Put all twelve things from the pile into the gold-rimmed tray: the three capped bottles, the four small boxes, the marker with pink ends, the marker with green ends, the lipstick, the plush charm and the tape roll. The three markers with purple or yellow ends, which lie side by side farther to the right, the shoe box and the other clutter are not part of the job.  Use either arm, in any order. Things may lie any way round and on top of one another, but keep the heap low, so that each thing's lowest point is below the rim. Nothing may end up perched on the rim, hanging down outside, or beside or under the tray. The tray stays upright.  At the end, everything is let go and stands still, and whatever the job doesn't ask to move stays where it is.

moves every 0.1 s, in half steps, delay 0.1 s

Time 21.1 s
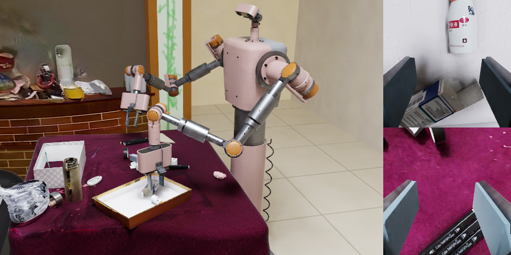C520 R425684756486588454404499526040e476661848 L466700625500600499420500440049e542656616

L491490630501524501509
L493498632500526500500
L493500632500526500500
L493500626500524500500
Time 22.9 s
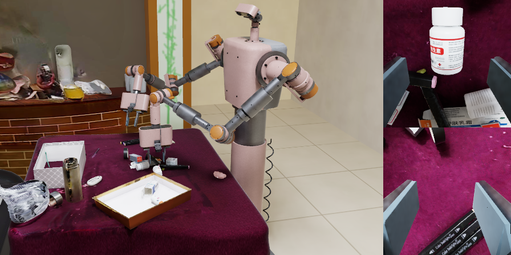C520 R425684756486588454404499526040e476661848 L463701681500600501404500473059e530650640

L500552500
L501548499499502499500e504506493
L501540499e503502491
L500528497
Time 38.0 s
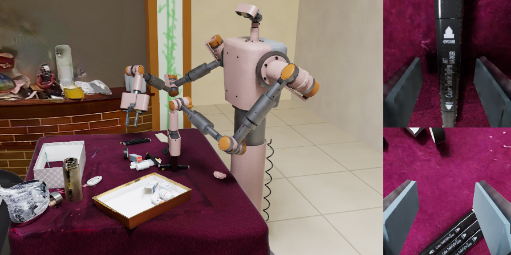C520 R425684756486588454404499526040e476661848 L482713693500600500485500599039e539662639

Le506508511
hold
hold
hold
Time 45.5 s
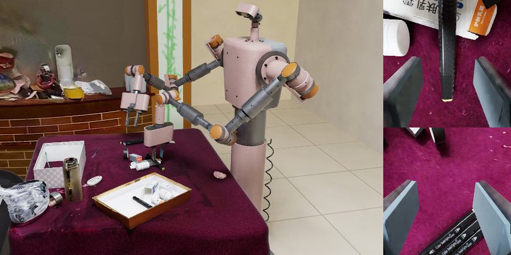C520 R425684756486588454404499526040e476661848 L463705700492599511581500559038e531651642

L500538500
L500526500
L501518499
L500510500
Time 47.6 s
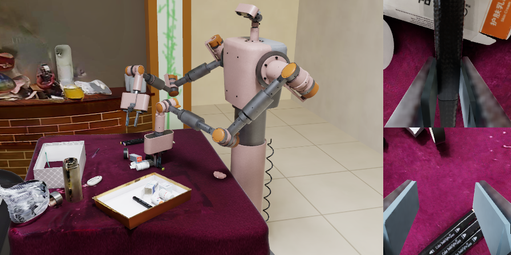C520 R425684756486588454404499526040e476661848 L462714701492599511581500559014e533654643

L500472500500500500506
L498448490
L495426479499498499500
L492430439497496497500
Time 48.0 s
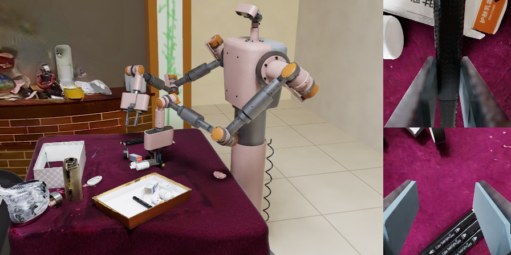C520 R425684756486588454404499526040e476661848 L463706699493599511581500559014e532652642

L490442404497496497500
L486466379494496497500
L486484373494496497500
L488496372496494496500
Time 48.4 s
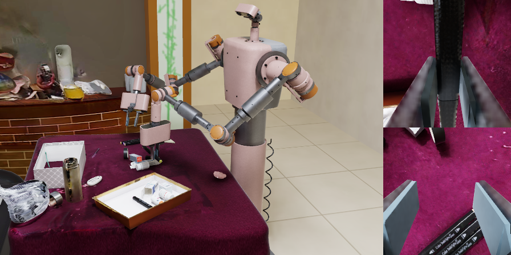C520 R425684756486588454404499526040e476661848 L460696680495600508580500561014e530648632

L488498372497494497500
L488498372497494497500
L489500370496494496500
L488500372496494496500
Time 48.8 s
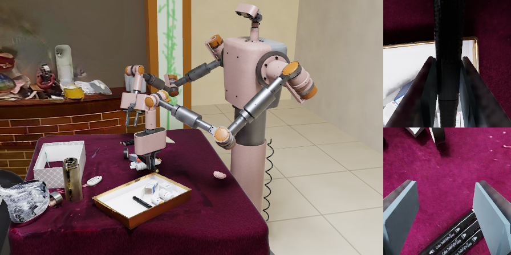C520 R425684756486588454404499526040e476661848 L458696654497600505578499563014e532644618

L488500372496494496500
L489500373494494497500
L488500374494494497500
L488504380497494497500
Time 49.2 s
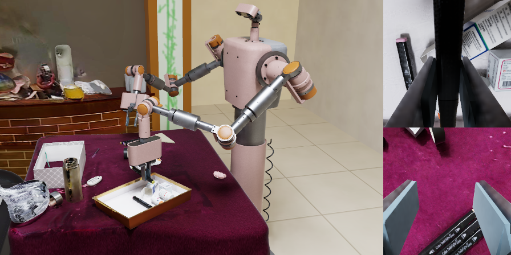C520 R425684756486588454404499526040e476661848 L456696628500600501576499565014e534639608

L489510387497494497500
L492526404497496497500
L494538422497496497500
L496548446497496497500
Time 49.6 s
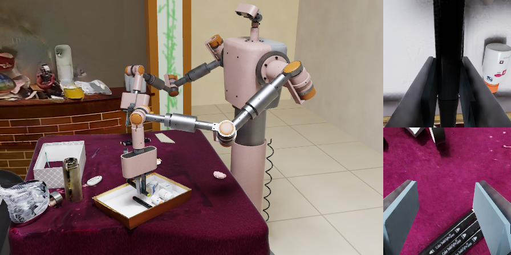C520 R425684756486588454404499526040e476661848 L454700607502600500575499566014e534634604

L499552466
L501546482499498499500
L500542494
L500530500
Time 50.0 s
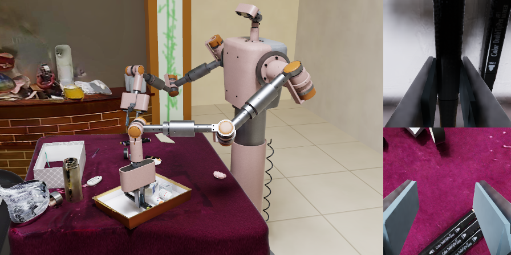C520 R425684756486588454404499526040e476661848 L453710599503600498573499568014e533633604

L501520501
L500510500499498499514
L500504500499498499510
Le501510504
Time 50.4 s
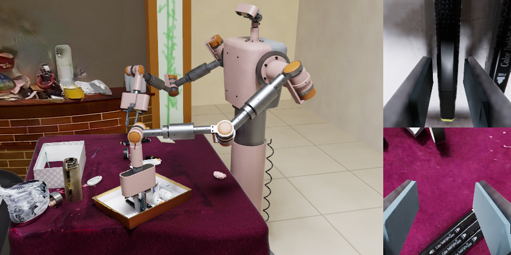C520 R425684756486588454404499526040e476661848 L454714599504600498573499569024e533634606

Le503510503
hold
hold
hold
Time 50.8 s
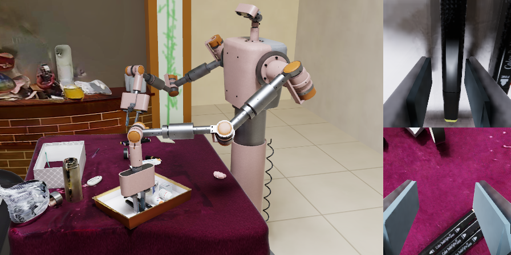C520 R425684756486588454404499526040e476661848 L453713599503600497573500569024e533635607

L500488500501502501500
L500474500
L497448514504502504500
L495426526507502507500
L487432565511504508515
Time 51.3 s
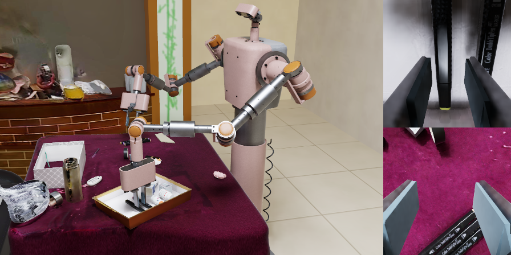C520 R425684756486588454404499526040e476661848 L453706602501600500574499567024e534635605

L481446598513504510515
L476466621514506511517
L478488626514506511513
L479498629514506511500e493536551
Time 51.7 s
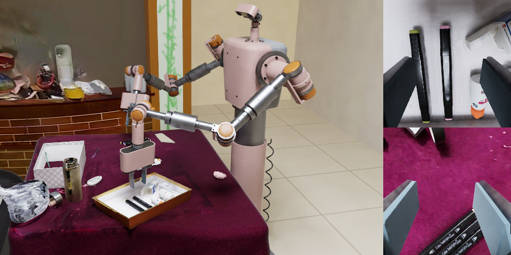C520 R425684756486588454404499526040e476661848 L449696621494599509575498566050e533637608

L479500629513506510500e491534555
L479500629513506510500
L480500628514506511500
L480500628514506511500
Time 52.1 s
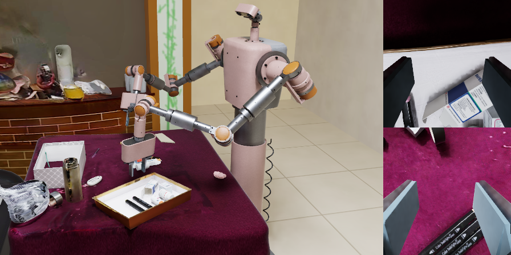C520 R425684756486588454404499526040e476661848 L445696648488597519578497563052e532643618

L479500629514506511500
L479500629514506511500
L480500631514506511500e488502541
L480500628513506510500e487496537
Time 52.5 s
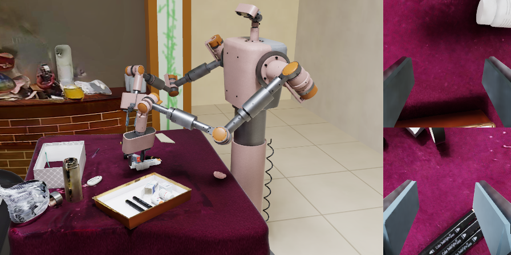C520 R425684756486588454404499526040e476661848 L440696674481593530580497559052e530647629

L480500628512506511500
L481500623512504511500
L483502625512506511500
L486506601510504507500e486484529
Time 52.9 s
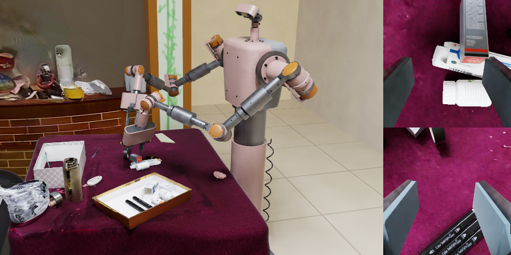C520 R425684756486588454404499526040e476661848 L435696700475589539583499556052e528647638

L489508584509504505500e486480517
L490510551503502506500
L495512531
L499508516
